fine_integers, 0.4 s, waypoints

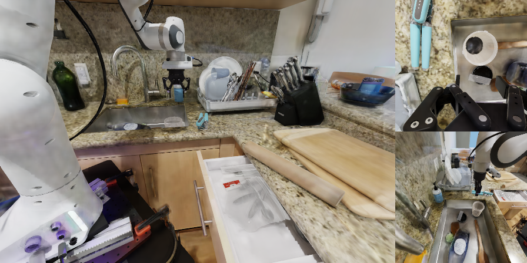R 560 256 279, -3 0 -100, -77 64 2, 65. Camera 40 -432 508, 62 63 -46, 71 -70 0
56025,25592,27947,13177,-28185,-137,6499

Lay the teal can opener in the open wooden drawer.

60871,10525,25810,11545,-29173,-58,7744
